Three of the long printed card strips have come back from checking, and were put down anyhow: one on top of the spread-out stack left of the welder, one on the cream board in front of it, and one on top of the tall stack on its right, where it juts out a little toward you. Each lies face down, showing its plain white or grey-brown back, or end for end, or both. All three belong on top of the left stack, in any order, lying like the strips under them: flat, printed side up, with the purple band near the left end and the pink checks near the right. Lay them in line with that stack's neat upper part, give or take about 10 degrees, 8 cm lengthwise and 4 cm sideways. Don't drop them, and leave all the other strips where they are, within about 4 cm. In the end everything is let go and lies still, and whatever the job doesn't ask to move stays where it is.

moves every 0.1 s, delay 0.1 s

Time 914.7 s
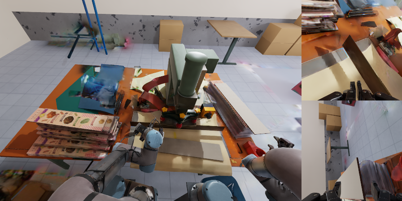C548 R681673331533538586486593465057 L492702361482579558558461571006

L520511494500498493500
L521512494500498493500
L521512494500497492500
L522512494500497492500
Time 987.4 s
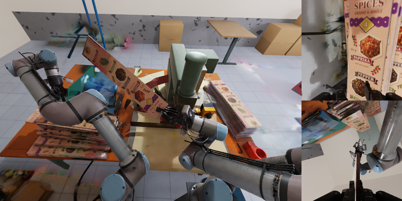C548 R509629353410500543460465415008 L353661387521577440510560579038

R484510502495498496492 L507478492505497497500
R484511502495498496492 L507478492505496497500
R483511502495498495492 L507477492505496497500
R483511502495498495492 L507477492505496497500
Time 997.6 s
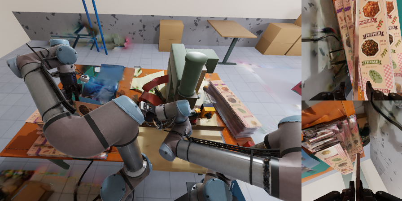C548 R468643345410543509475466409008 L391638369499593462527537589041

L500504498
L500504498
L499503498
L499503498
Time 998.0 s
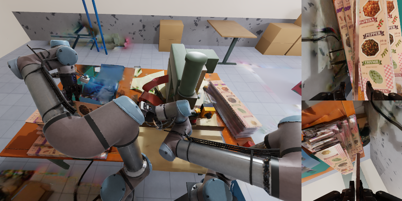C548 R468643345410543509475466409008 L391639368499593462527537589041

L499503498
L499503498
L499504499
L500504499
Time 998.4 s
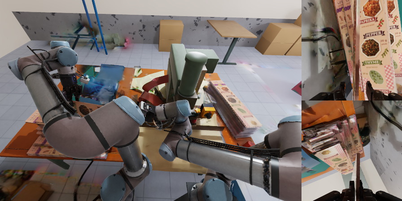C548 R468643345410543509475466409008 L391640368499593462527537589041

L500503499
L500502499
hold
L499501499500500499460
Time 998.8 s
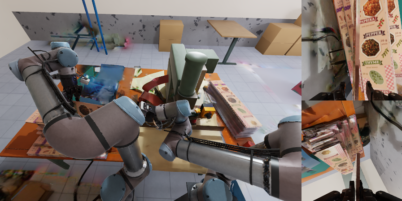C548 R468643345410543509475466409008 L391641368499593462527537589041

L499500499500500499460
L499500500500500500460
hold
L500500500500500500471
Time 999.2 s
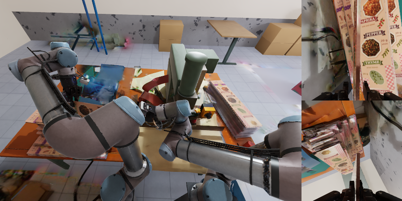C548 R468643345410543509475466409008 L391641367499593462527536589022

L500500500500500500486
L500500500500500500492
L500500500500500500492
L500500500500500500492
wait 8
R500500500499500500514
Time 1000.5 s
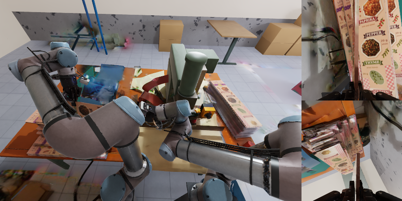C548 R468643345410543509475466409008 L391641367499593462527536589009

hold
hold
hold
R500500500500500500494
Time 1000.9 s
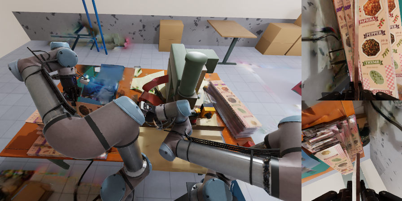C548 R468643345410543508475466409019 L391641367499593462527536589009

R500500500500500500488
R500500500500500500488
R500500500500500500488
hold
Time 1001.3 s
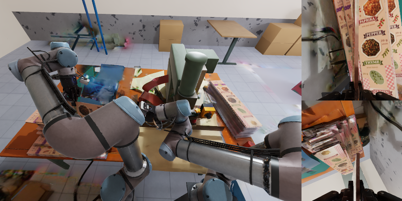C548 R468643345410543508475465409011 L391641367499593462527536589009

hold
hold
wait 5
R500500500500500500520
R500500500500500500520
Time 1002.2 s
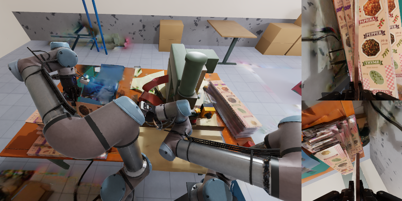C548 R468643345410543508475465409010 L391641368499593463527536589009

R500500500500500500520
R500500500500500500520
R500500500500500500506
hold
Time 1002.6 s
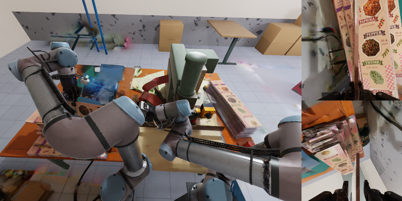C548 R468643345410543508475465409030 L391641368499593463527536589009

hold
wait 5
R501500500500500500514
R501499500500500500514
R507497500500500500521
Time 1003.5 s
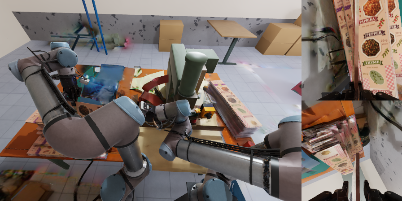C548 R468643345410543508475465410030 L391641368499593463527536589009

R512494499500500500521
R517491498501500500509
R520491497501500500507
R522490497
